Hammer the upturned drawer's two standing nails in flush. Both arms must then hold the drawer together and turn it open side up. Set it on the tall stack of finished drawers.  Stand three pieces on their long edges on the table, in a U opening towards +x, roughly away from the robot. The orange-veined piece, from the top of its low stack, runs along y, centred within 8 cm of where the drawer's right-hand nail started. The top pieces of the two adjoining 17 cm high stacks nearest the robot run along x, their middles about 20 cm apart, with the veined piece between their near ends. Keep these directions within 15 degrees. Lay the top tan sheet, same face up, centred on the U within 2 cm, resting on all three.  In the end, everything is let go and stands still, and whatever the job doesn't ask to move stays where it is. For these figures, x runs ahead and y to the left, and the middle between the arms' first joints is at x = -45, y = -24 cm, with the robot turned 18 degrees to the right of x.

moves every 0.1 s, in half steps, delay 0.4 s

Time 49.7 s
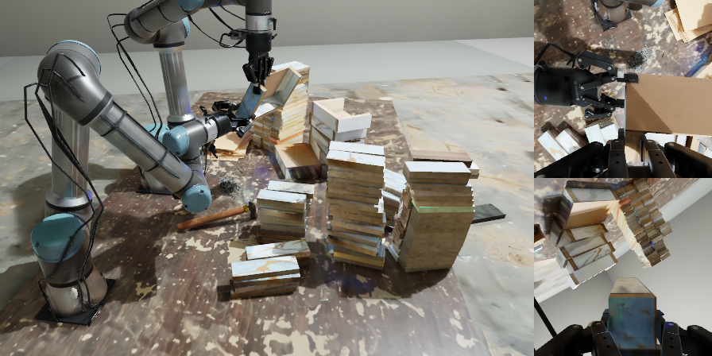C531 R491614550560501580430453553055 L499595539505600497555500584020

R539478493462504452490 L495460526461502451490
R541476494461504451490 L496462528459504449490
R541476492459504449490 L495464530458504448490
R543476493458504448490 L494468532458504446490
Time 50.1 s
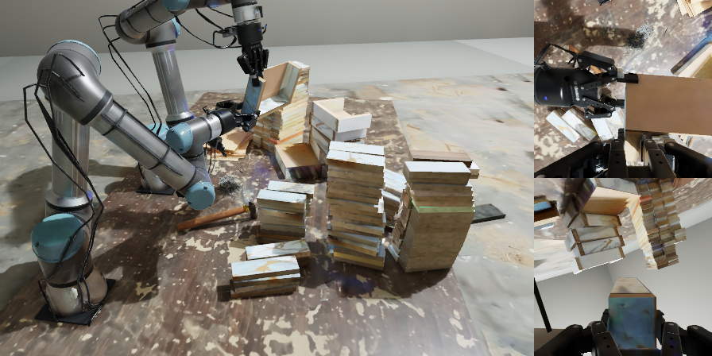C531 R494612550561501579425471559055 L499590541520597486556501583020

R543476493458504448490 L492472533458504446490
R543476493456504447490 L494476534458504448490
R543476493458504448490 L494480534458504448490
R543476493455504449490 L494484534456504447490
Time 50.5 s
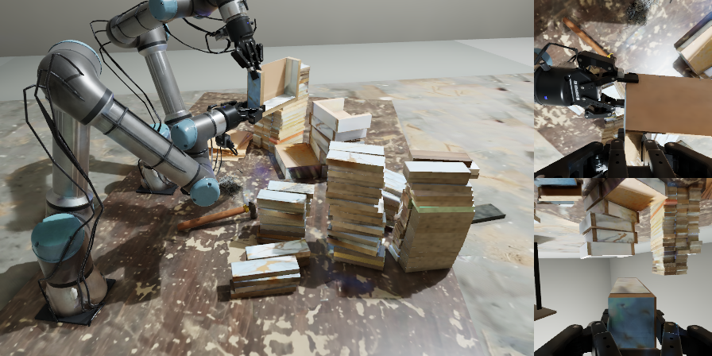C531 R498609550563500578422497562055 L498586544539587470557503582020

R543476493457504450490 L494488534456504447490
R543476493455504449490 L496492533456504447490
R543476493455506449490 L496494533456504447490
R544476491455506449490 L497500531456504447490
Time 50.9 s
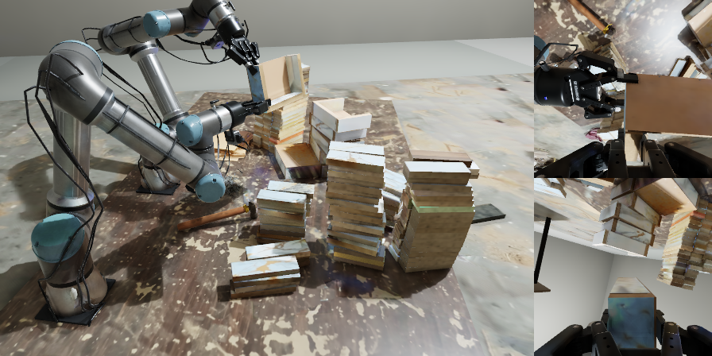C531 R503606549564500577425525561055 L498583548556570455559504580020

R544476491455506449490 L499502532456502447490
R543476493455504449490 L500506530456502447490
R543476493455504449490 L501510530456502447490
R541478492457504450490 L505512527457504450490
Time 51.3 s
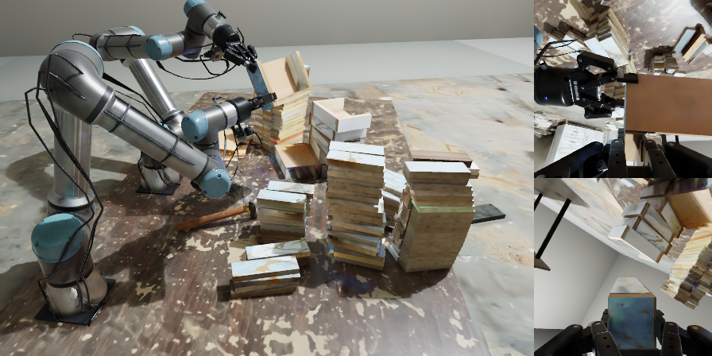C531 R508603549565501576436554554055 L498582552569543442562506578020

R540478491458504452490 L505514527458504452490
R533482493465504461490 L502514522465504461490
R530484494468504465490 L504514518468502465490
R530486494471504468490 L504516517470502465490
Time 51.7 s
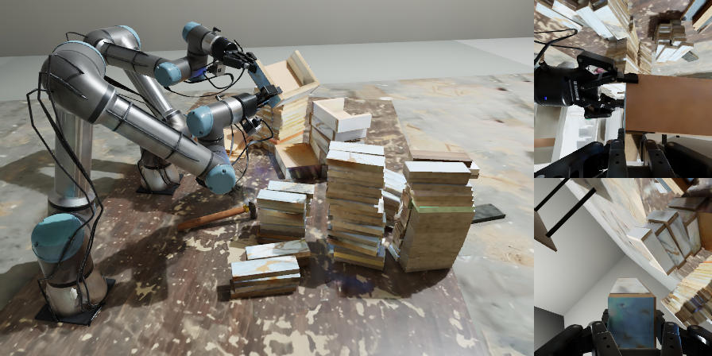C531 R512600548566501575449573545055 L498582555574520436564507577020

R531486492471504470490 L507516515471502468490
R524490492477504476490 L507512511478502475490
R524490492479504477490 L507512511479502477490
R522492491480504480490 L507512509481502478490
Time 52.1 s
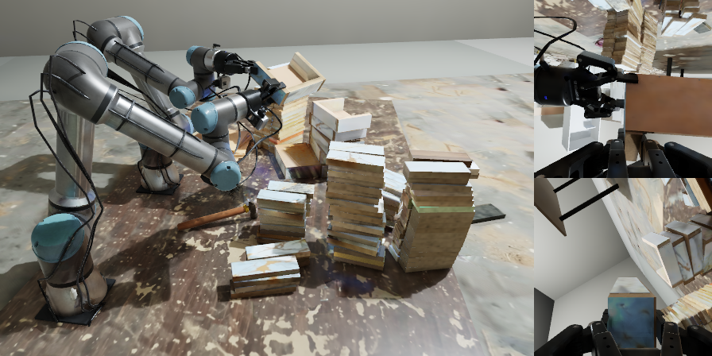C531 R516597548567500574465588531055 L499584557575494434566507574020

R522492491480504480490 L508512507481502478490
R522492491482504480490 L508512507481502478490
R522492491484504481490 L506512507484500481490
R521492491485502484490 L507510505485500482490
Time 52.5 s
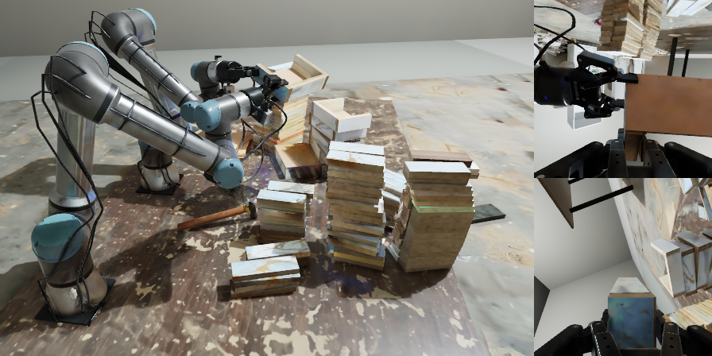C531 R519596548568500574475594522055 L501586559573480434568507573020

R521492491487502484490 L507508505487500484490
R519492490486502486490 L507508505486500486490
R519492490488504487490 L507506505488502487490
R517494489489504489490 L505506504488502487490
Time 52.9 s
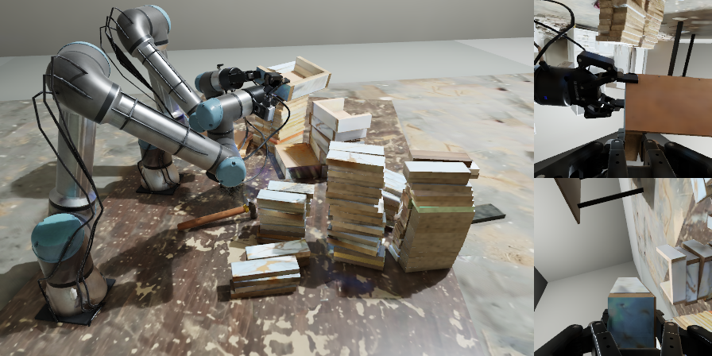C531 R520595548568500573482597516055 L502587559570470436569507572020

R516494491491504490490 L505506504489502489490
R516496491491504490490 L505506504491500490490
R516496491493504491490 L503506503491500490490
R516496491493504491490 L504504501491500490490
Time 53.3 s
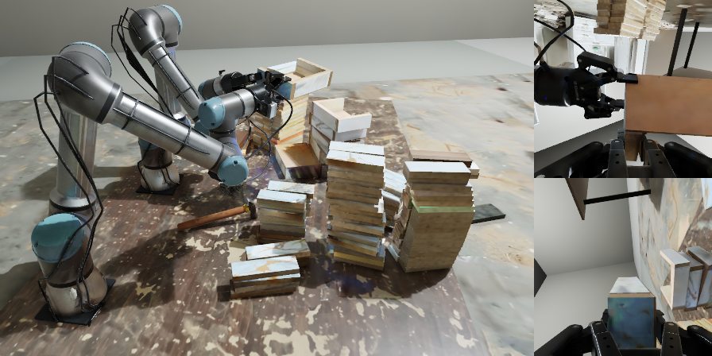C531 R522594548568500573488599511055 L503588560568462437569507572020

R514496490494504493490 L504504501493500491490
R514496490494504493490 L504502501493500491490
R514496490494504493490 L504502501492500493490
R514496490492504493490 L504504501492500493490
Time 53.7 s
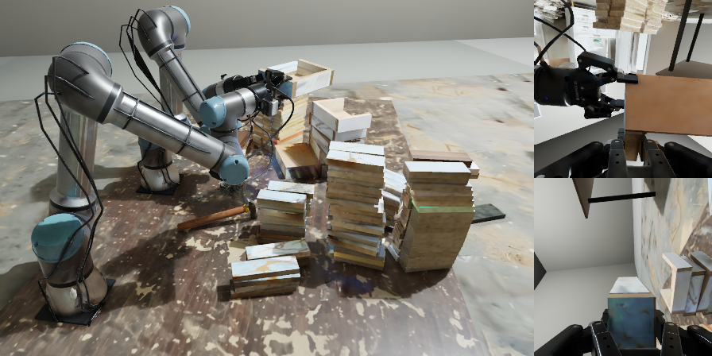C531 R523593548568500573493600506055 L503589560566457439570507571020

R514496490492502493490 L504504501492500493490
R514496490492502493490 L504504501492500493490
R514496490492502493490 L504504501493500491490
R512496492496502494490 L501502503494500493490
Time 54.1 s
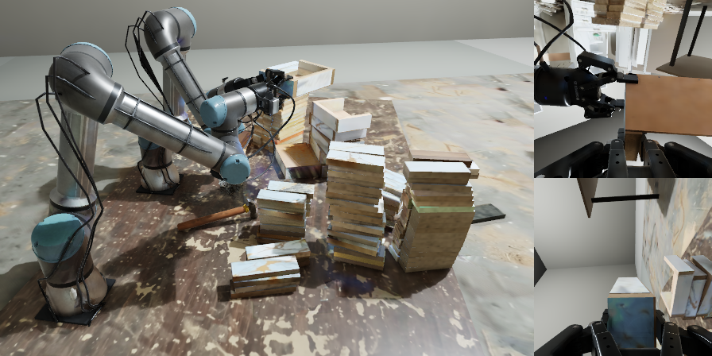C531 R523593548569500573495600504055 L504589560565453440570507571020

R510498491497504497490 L501502503496500494490
R510498491
R508498490
R508498490
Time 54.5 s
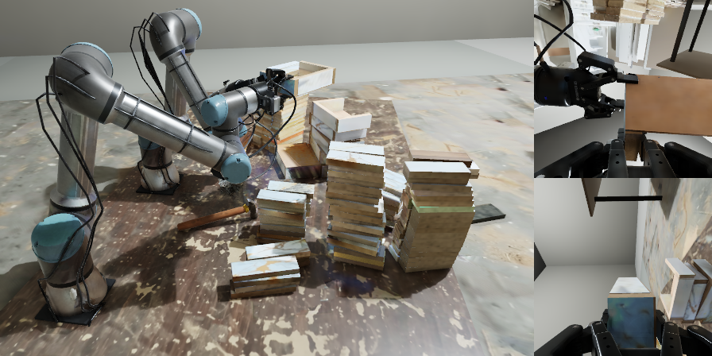C531 R524593548569500573498600501055 L505590560564450441571507570020

R507498492
R507498492
R507498492 L497498503
R507498492 L497498503
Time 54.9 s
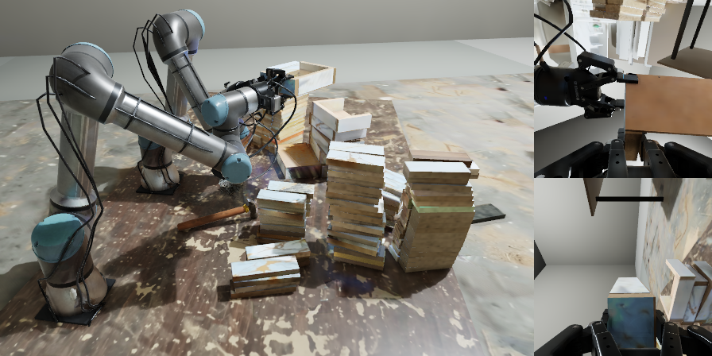C531 R524592547569500572500600500055 L505590560563448442571507570020

R507498492 L497498503
R507498492 L497498503
R505498491 L497498503
R505498491 L497498503
R505498491 L497498503500500500524
R505498491 L497498501500500500524
R507498492 L497498501500500500524
R507498492 L497498501500500500524
R505498491 L497498501504500501523
L501500498506500507509
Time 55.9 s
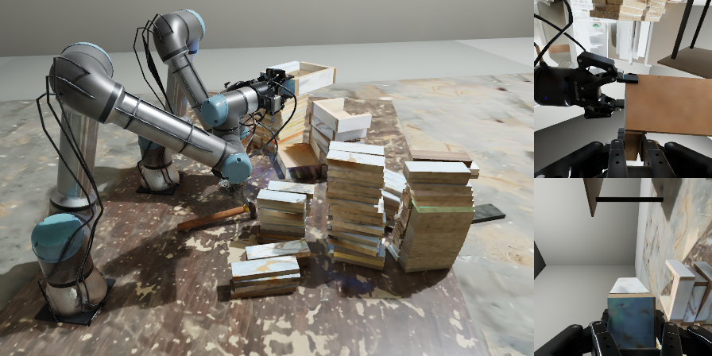C531 R524593547569500572499600500055 L505590560563448442571507570020

L504502495516502514500
L507504492525502524500
L511504489535502532500
L511504487541502539500
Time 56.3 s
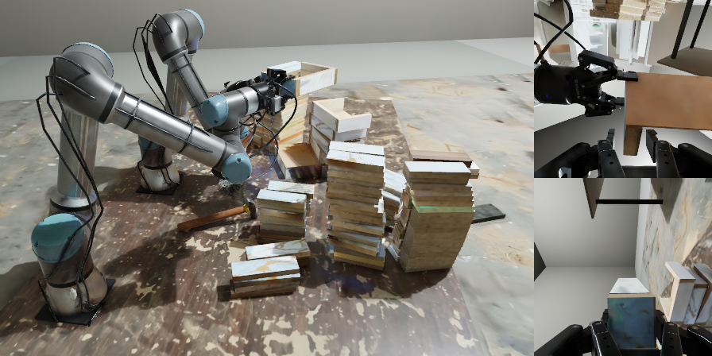C531 R525593547570500571499600500055 L505590560563448442571507570044

L511506487544502542500
L511506487547502545500
L511508487547502545500
L511508489549502546500
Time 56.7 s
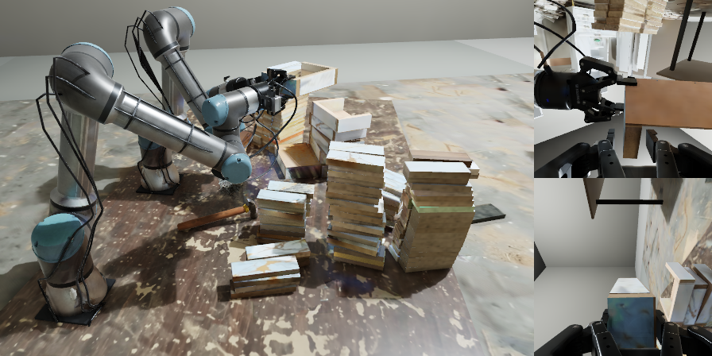C531 R525592546570500571500600500055 L506590559567462436571506571044

L509506488549502546500
L509506488549502546500
L509504488549502546500
L507504488549502546500
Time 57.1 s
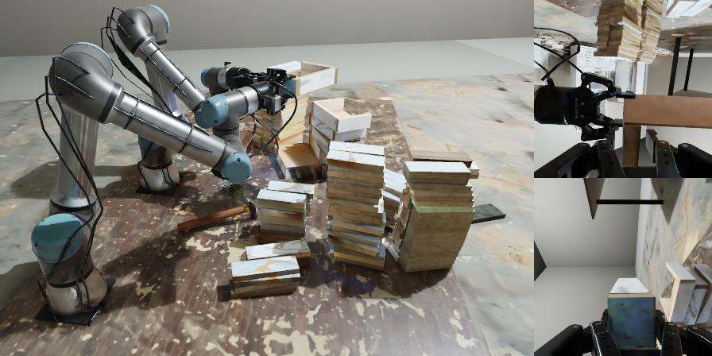C531 R525592546570500571500600500055 L508591558571485431570506571044

L507504488549502546500
L507504488549502546500
L507504488549502546500
L506502489550502544500
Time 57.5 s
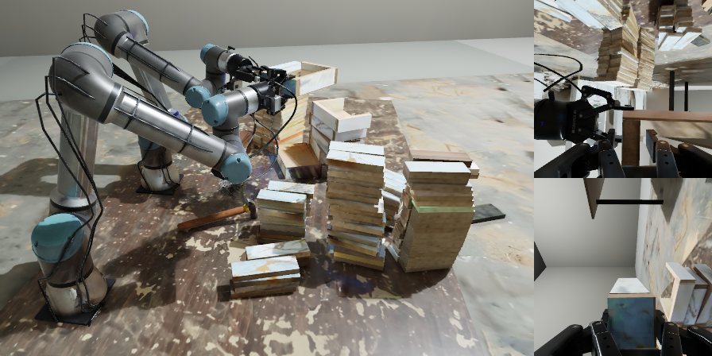C531 R525592546570500571500600500055 L509592556571513431569505572044

L506502489550502544500
L506502489550502544500
L508502490549502546500
L509504488549502546500
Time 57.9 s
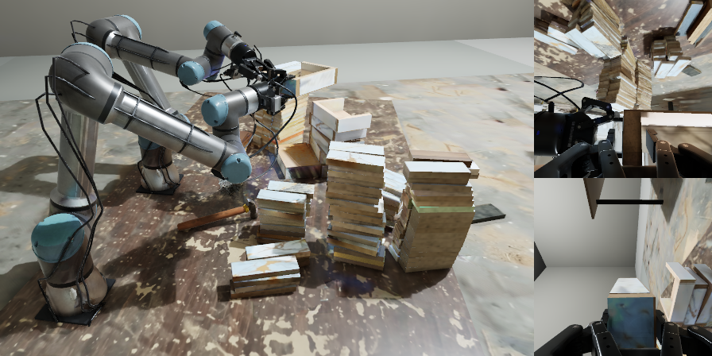C531 R525592546570500571500600500055 L511592555565541436569504572044

L508502490547502545500
L508502490546502543500
L507502492538502536500
L507500494530502528500
